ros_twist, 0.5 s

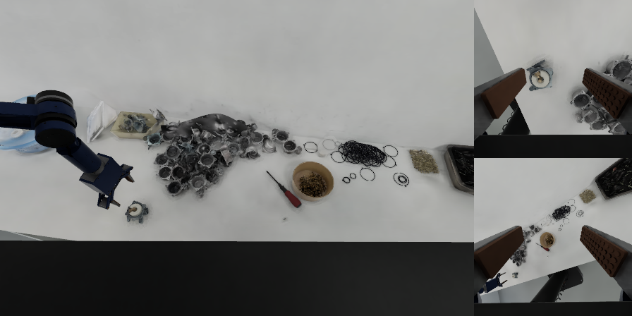R 253 -500 504, 57 7 -82, -50 -77 -41, 75. L 307 361 102, 5 3 -100, 95 -30 4, 75. Base. Head 0 58. Camera 24 3 778, 52 0 -85, 0 -100 0

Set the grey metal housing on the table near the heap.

right_twist: {linear: {x: 0.000, y: 0.000, z: 0.000}, angular: {x: 0.00, y: 0.00, z: 0.00}}
right_gripper: {position: 0.075}
left_twist: {linear: {x: -0.054, y: -0.043, z: -0.048}, angular: {x: -0.06, y: 0.10, z: 0.06}}
left_gripper: {position: 0.075}
cmd_vel: {linear: {x: 0.000, y: 0.000}, angular: {z: 0.000}}
head: {pan: 0.00, tilt: 0.00}
